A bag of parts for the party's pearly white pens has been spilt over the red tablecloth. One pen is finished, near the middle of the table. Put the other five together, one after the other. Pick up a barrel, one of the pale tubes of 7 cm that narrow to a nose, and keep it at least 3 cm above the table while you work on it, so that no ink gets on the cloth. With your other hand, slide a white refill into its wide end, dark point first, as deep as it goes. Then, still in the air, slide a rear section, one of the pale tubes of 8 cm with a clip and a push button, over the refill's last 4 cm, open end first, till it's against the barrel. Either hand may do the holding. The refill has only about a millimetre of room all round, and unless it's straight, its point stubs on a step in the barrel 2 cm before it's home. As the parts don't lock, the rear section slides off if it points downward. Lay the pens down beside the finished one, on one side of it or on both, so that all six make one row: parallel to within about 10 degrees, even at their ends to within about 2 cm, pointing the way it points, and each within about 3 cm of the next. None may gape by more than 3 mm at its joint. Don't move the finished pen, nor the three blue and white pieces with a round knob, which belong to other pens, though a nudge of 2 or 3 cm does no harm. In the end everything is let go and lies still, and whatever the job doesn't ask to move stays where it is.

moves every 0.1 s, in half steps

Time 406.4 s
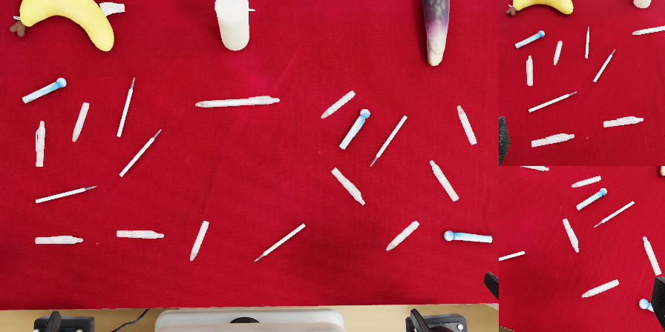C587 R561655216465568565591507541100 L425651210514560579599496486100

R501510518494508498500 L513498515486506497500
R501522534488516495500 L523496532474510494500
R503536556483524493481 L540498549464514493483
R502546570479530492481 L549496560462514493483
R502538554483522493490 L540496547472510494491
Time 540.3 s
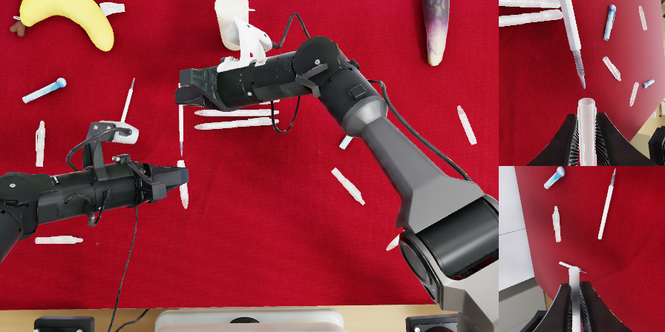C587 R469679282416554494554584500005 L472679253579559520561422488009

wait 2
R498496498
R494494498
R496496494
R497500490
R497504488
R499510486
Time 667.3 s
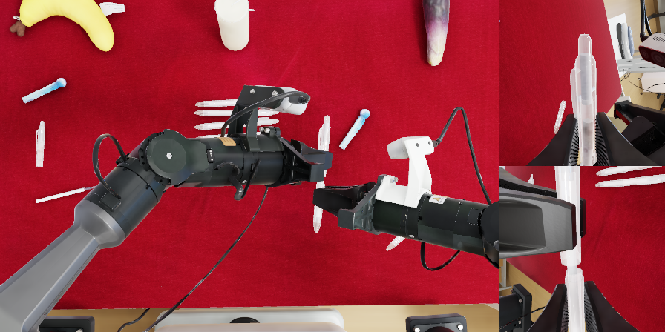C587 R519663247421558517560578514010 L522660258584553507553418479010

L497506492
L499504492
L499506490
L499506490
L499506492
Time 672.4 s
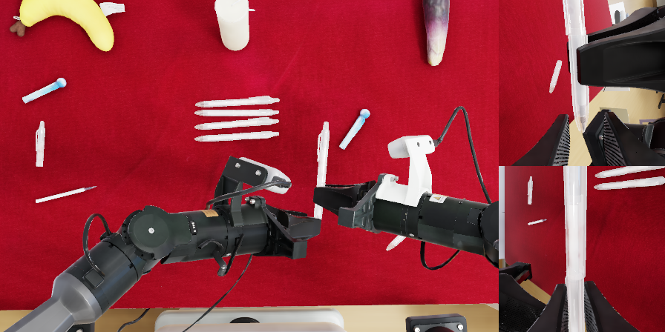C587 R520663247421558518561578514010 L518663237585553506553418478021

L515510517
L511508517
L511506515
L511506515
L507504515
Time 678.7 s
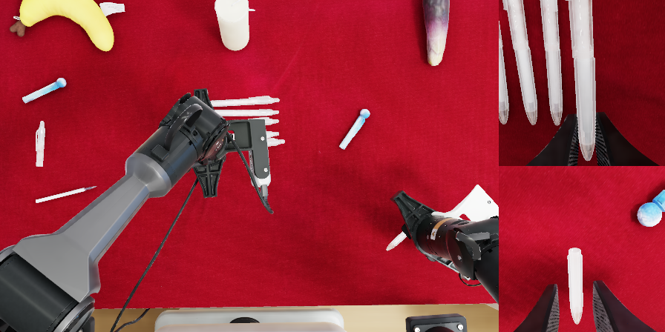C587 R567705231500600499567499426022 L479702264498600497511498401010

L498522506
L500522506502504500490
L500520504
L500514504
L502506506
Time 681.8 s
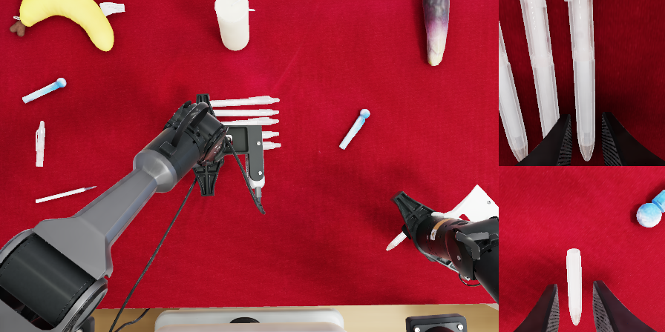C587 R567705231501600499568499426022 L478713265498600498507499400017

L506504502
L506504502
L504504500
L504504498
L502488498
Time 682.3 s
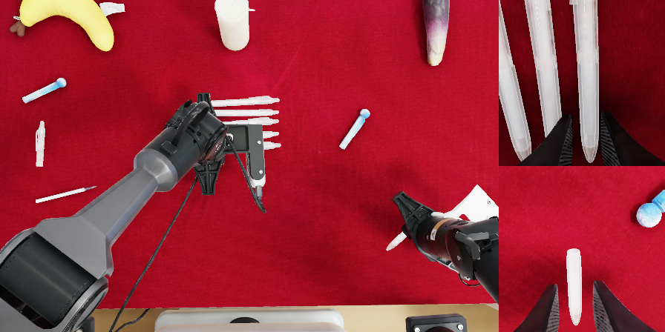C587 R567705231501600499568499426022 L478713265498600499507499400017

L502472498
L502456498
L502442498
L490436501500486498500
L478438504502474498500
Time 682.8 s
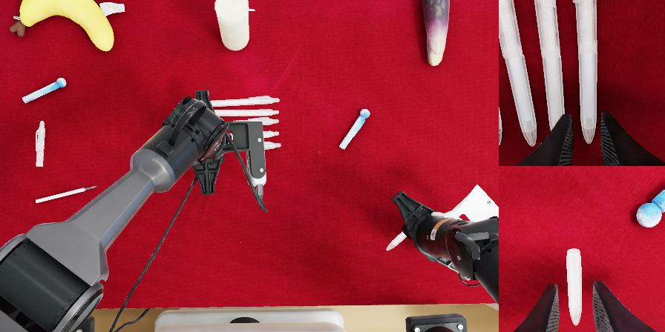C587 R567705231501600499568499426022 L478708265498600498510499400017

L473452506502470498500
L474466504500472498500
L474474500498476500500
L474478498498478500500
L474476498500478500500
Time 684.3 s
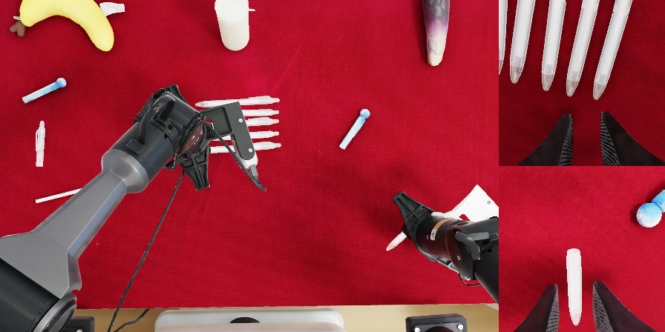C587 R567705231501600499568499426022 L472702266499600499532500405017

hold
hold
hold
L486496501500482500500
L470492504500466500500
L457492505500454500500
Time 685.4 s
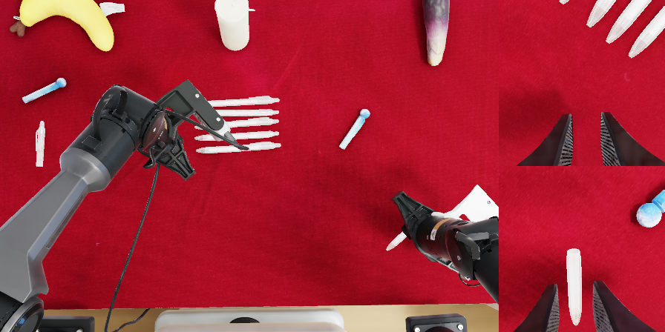C587 R567705231501600499568499426022 L460699266498600497570499429017

L458496503502448500504
L457496505502448500500
L457496505504448500500
L457496505504448500500
L460496503504448500500
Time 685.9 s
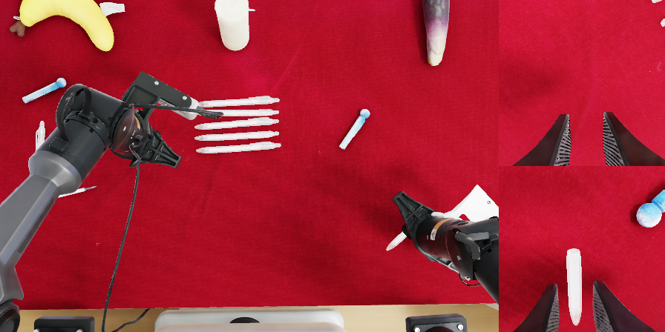C587 R567705231501600499568499426022 L452698265498600496589500454020

L460498503504448500500
L458498501504448500500
L458500501504448500500
L458500499504448500500
L460500499504448500500
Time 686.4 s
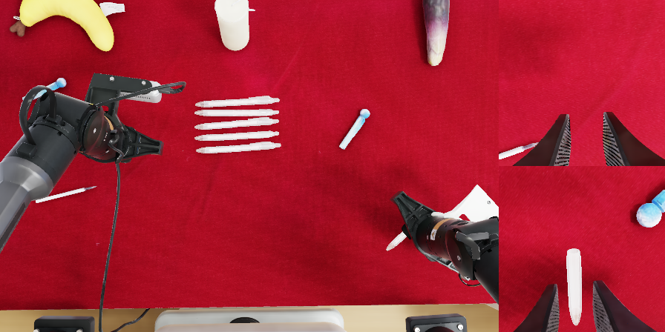C587 R567705231501600499568499426022 L442697264499600496600501492020

L460500497504448500500
L462500497504448500500
L462502497504448500500
L462502495504448500500
L462502493504448500500
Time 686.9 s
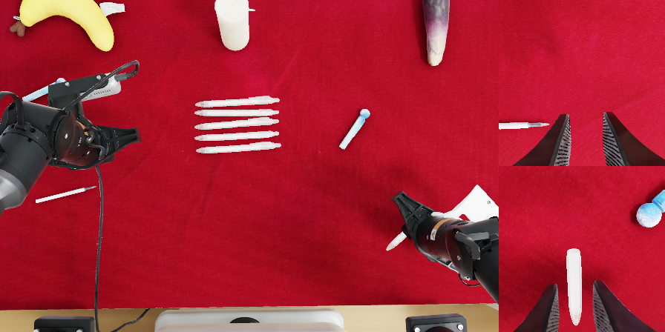C587 R567705231501600499568499426022 L435697262499600496597502524020

L462502493504448500500
L462504493504448500500
L463504491504448500500
L465504489504448502500
L467504489504448502500
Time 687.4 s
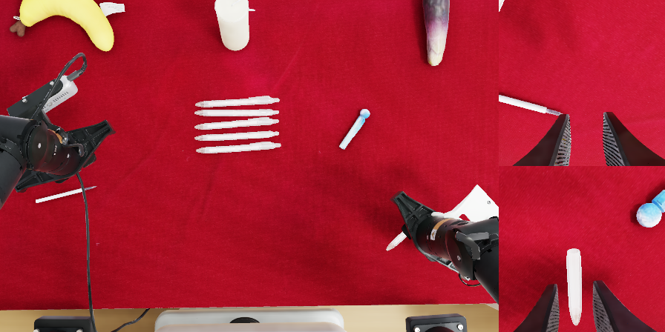C587 R567705231501600499568499426022 L428697258500600496583502556020

L467504489504448502500
L465506489504450502500
L463506487504450502500
L463506487504450502500
L465508485504450502500
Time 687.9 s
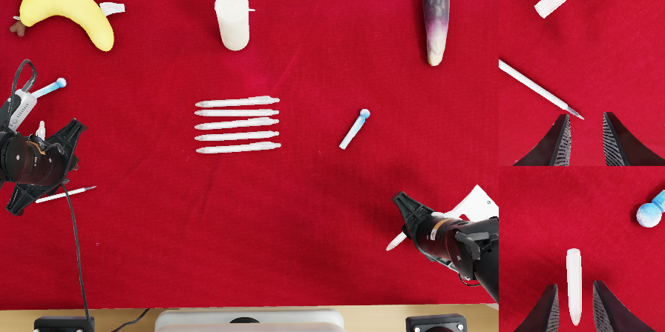C587 R567705231501600499568499426022 L421698254501600496555503584020

L467508485504448502500
L467508483504448502500
L467508483504448502500
L467510483502450502500
L469512481502450502500
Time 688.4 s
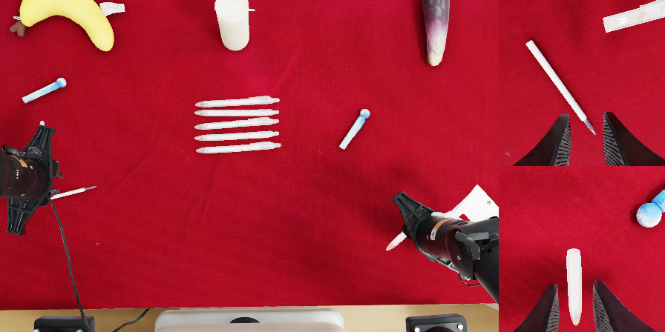C587 R567705231501600499568499426022 L415699250501600496525503597020

L469514481502450502500
L472514480504450502500
L473514482504454502500
L477514484504460502500
L481514488502466502500
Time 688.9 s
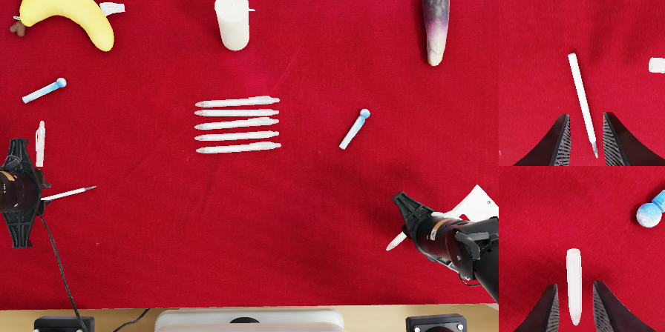C587 R567705231501600499568499426022 L410702244502600497490503599020

L486510495502478502500
L488512497502484502500
L490514497502486502500
L490518495502486502500
L490520495502486502500
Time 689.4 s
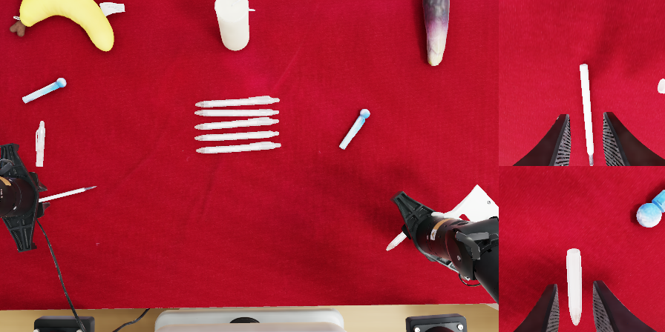C587 R567705231501600499568499426022 L408703243502600498477502597020

L492518495502490502500
L494514498
L496510500
L496508500
L496508500
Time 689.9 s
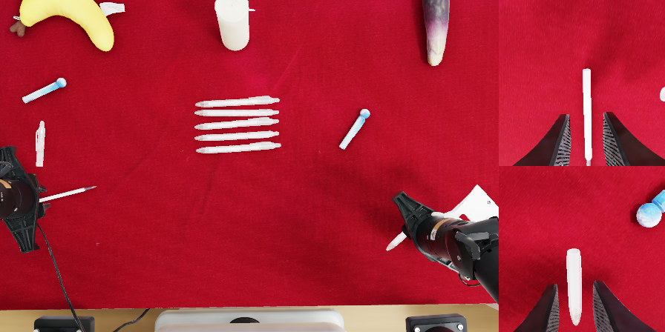C587 R567705231501600499568499426022 L408704243501600499474501597020

L496508500
L498506500
hold
hold
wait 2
R500512500 L498512498
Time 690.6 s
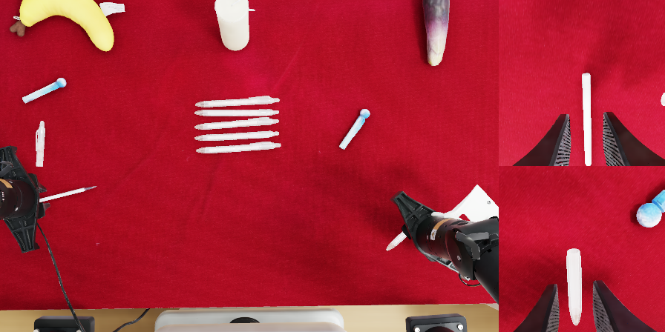C587 R567705231501600499568499426022 L407705243501600499474502597020

R500524498 L494524496
R500532498 L494534496
R500536498 L494536498
R500532500 L496532500
R500528502 L498528502
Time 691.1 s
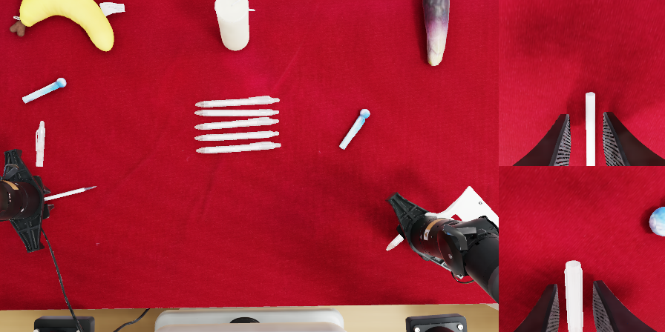C587 R566712231501600498568498426022 L407712242501600498473502596020

R500520502 L498518502
R502514500 L500512500
R502508500 L500506500
R502504500 L500504500
R502502500
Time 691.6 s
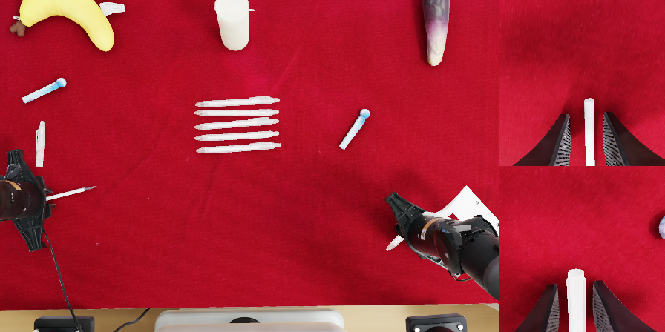C587 R566714231501600499568499426022 L406713242501600498473502596020

R502500500 L500502500
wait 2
R500500500500500500479 L500502500500502500479
R500500500500500500479 L498502500500500500479
R500500500500500500491 L500502496498500500491
R500500500500500500491 L500502494496500500495
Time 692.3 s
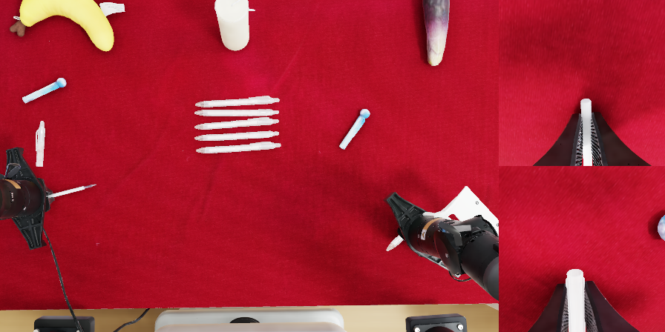C587 R566714231501600499568499426010 L406713243500600500474500596005

R500500500500500500491 L500502494496500500496
L500502494496500500495
R494478502504494504491 L508482499500506500495
R488458501509490507491 L516464501504512500496
R470436504517480511491 L539446513512524503495
R454428500521474516491 L562432529522534504495
R442430497522470520491 L575434538526540502496
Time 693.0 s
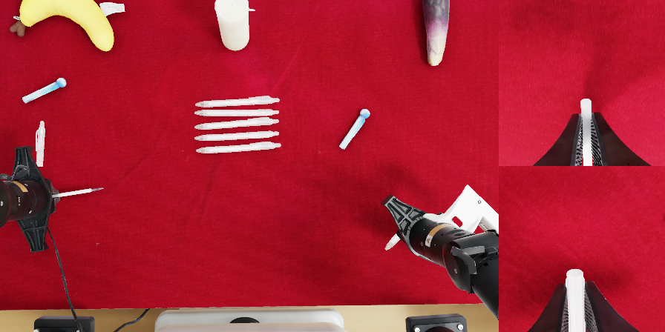C587 R563706233495600509574509433010 L411708244500600503483497598005

R436434499522470522491 L577440540526540500495
R450452496517476517491 L558454531520530500495
R448454498515476517491 L560454531520530500496
R444450499516474519491 L567452536524532498496
R450456500515478517491 L559456535522528498496
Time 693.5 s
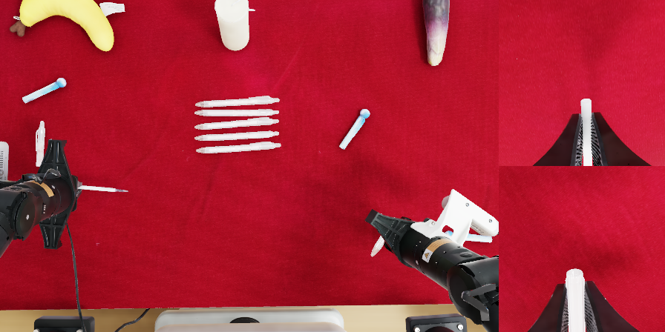C587 R551695233479596520583528452010 L424700248501599515509485598005

R446452504514476519491 L563452539524528496496
R439448507516474521491 L573448546527530492496
R447452508514476521491 L565450545527526492495
R441448513516476523491 L570448548527528490496
R435442513518472526491 L576444548529532490496
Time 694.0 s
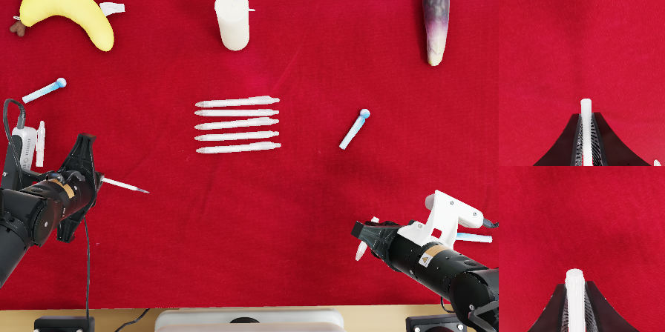C587 R542688234464590524585542469010 L435695253507597523528476593005

R443448513516476521491 L569448544525526490495
R441444513516474523491 L573446546527528488496
R435440515516472527491 L578444547527530486496
R443446513514474525491 L571448542525526488496
R439444515514474527491 L575444544525528486496
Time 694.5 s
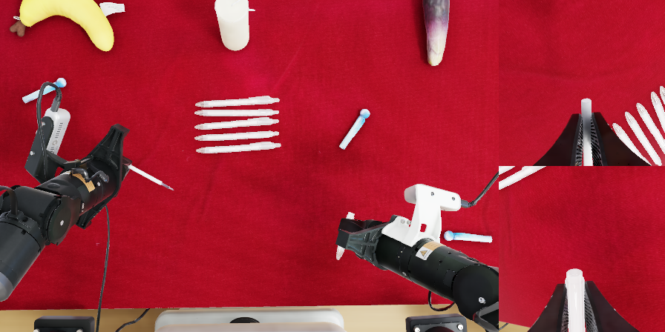C587 R532680235449583524582555486010 L446690258517594531543465583005

R436444517514472527491 L581444545525532484496
R447450516510476523491 L571450540523528486496
R442446517510474527491 L575450538523528484496
R440444521510472529491 L579450539521530484495
R446448520510474525491 L569454536519526486496
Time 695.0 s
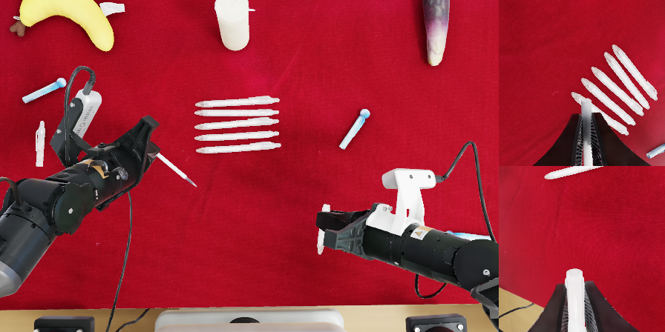C587 R521673239433572519574567505010 L460683263532588535556452568005

R448446526510474527491 L575450538521528484496
R449444532510472529491 L581448537520532482496
R456450528508476527491 L572454532517528483496
R468456529506482521491 L576452530518530481496
R477464530505488516491 L582450529518532481496
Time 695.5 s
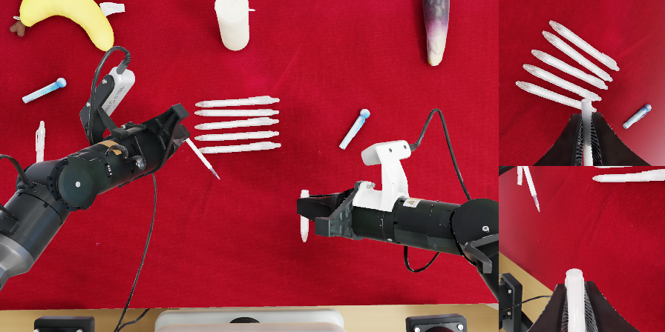C587 R514667243423563511564575516010 L471679269545582535562443554005

R484468527505492512491 L572454524515528483496
R489472517505494510491 L576450524514530481496
R491476509503496508491 L582448525514532479496
R492478505504498506491 L572452522512528481496
R492478505504498506491 L577448520512530479496
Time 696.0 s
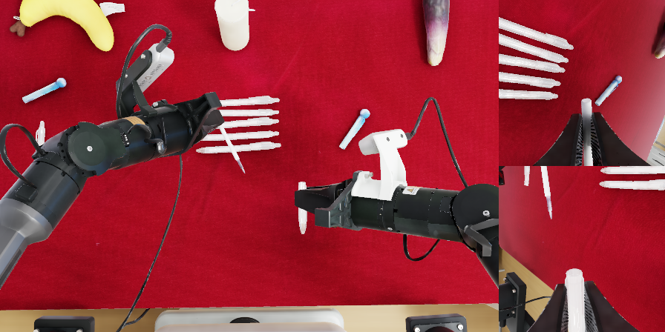C587 R513666246421561509561577519010 L484674273560574529565433537005

R492478505504498506491 L583446521512532477496
R492478505504498506491 L573450518512528481496
R494482504502498506491 L579448514512530479496
R496488502 L579448514510530479496
R498492502 L573448512510528479496
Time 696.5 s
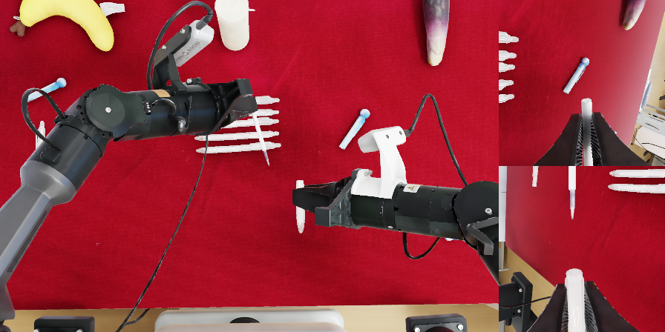C587 R512664246420559508559578520010 L498669278574565518562424521005

R500496502 L568450506508524481496
L560454501505522482496
L554456498505520484496
L548458496505516484496
L542460497507514487496
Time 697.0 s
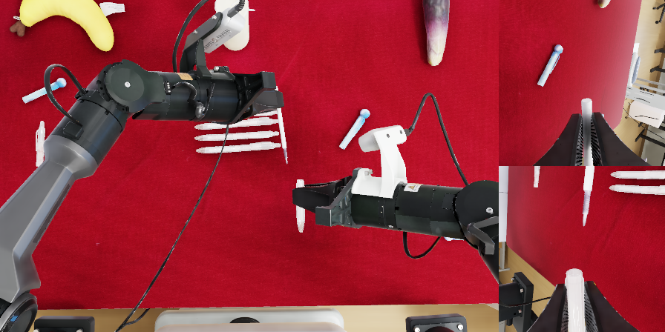C587 R512664247419559508559578520010 L507667279580560509558420513004

L532462497507510489496
L527464492505508490496
L523468488505506490496
L525468484505506490496
L526468482505506490496
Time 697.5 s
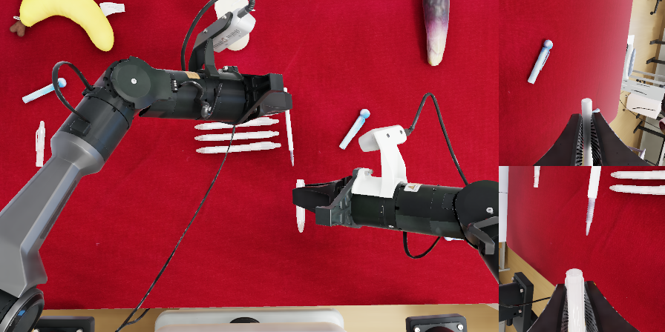C587 R512664247419559508559578520010 L509666278582558506557418510004

L524472482505504492496
L519472486505504492496
L515470491505502492496
L512468495505502492496
L512468497504500494496
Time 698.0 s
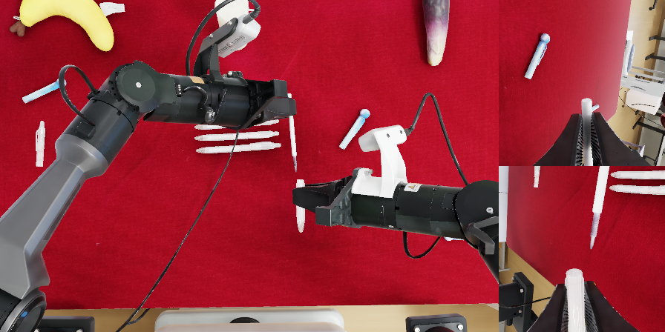C587 R512664247419559508559578520010 L511666276582557505556418509004

L512468497504500494496
L510470497504500494496
L508474499504500494496
L504482502
L502492502
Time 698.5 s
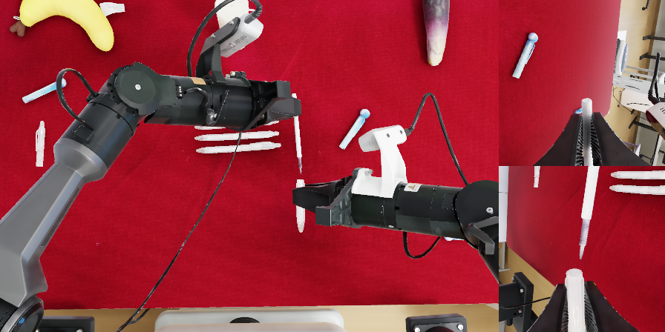C587 R512664247419559508559578520010 L512663276584555505554416508004

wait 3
L498498498
L498498494
L499500490
L497506488
L497510488
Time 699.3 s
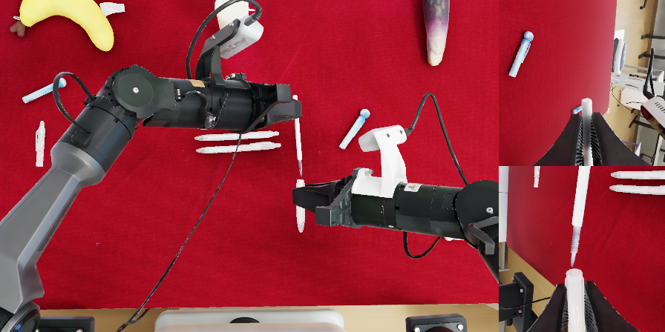C587 R512664247419559508559578520010 L512661274584554505553416506004

L497510490
L499510490
L499510488
L499510488
L499510488
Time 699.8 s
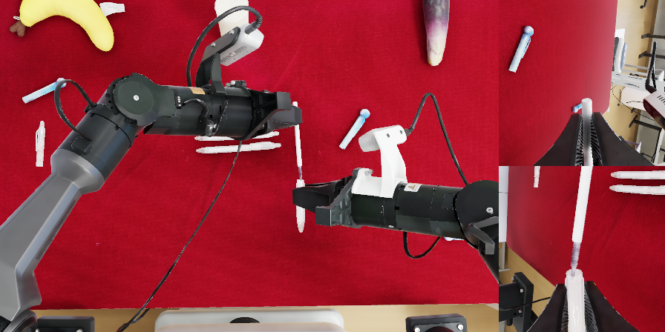C587 R512664247419559508559578520010 L512662272584554505553416506004

L499508492
L496508496
L496508498
L496508498
L496510500
L498508500
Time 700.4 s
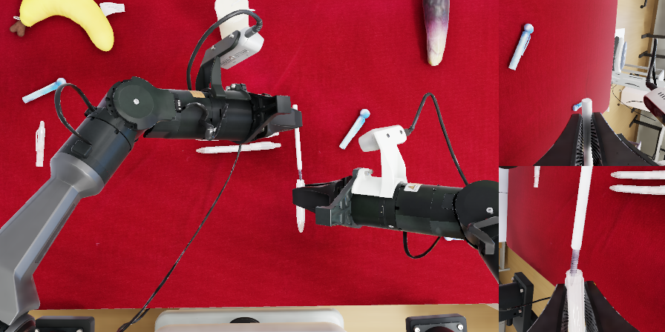C587 R512664247419559508559578520010 L512662271584554505554416507004

L498508500
L498506500
L498504500
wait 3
L500498496502502500496
L503496492
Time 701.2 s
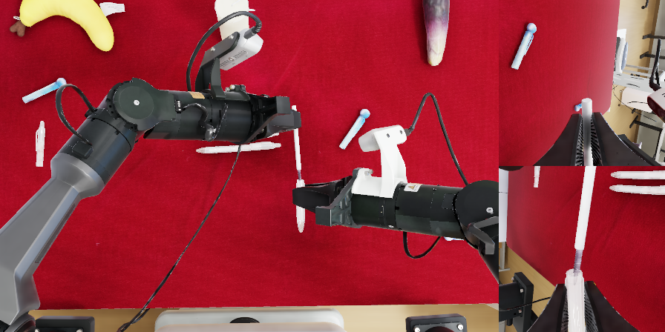C587 R512663247419559508559578520010 L512663271584554505554416507004

L503494488504504500496
L505490484506504500496
L505490484506504500496
L505490484
L503494486
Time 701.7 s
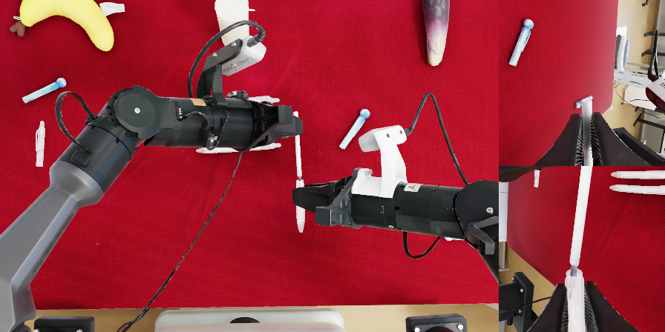C587 R512663246419558508559578520010 L513662269584555506554416504004

L503496486
L503498490
L503496492
L502496496
L502496496
L502496496
L502496496
L502496496
L502496498
hold
L500498496
L500498494
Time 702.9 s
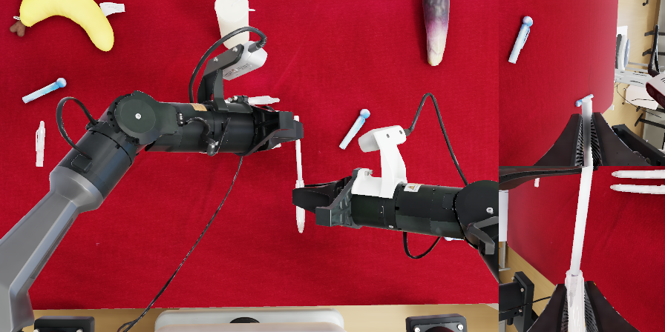C587 R512663246419558508559578520010 L513661268584555506555416503004

L501500490
L501502486
L501502484
L503502486
L503500488502500500496
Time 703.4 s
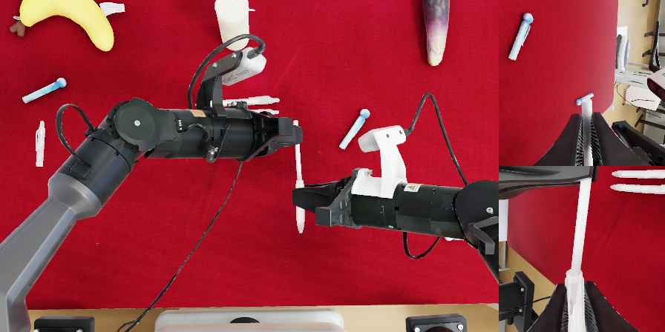C587 R512663246419558508559579520010 L513662266584555506555416503004

L503498486506502500496
L503498484510504501496
L505498482512504501496
L505498484516504501496
L503496486518502501496
